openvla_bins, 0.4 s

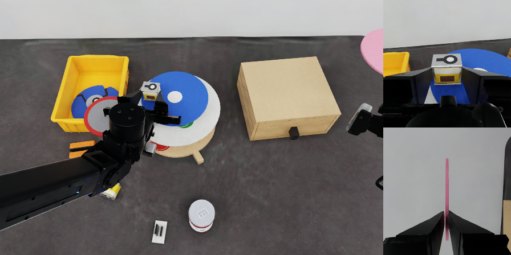R 390 -92 549, 25 -83 50, 0 52 86, 4. L -97 -81 704, 15 -68 72, 99 13 -9, 39. Camera 734, -1 -51 -86

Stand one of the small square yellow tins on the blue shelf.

128 128 128 128 128 128 0 128 128 128 127 128 128 174
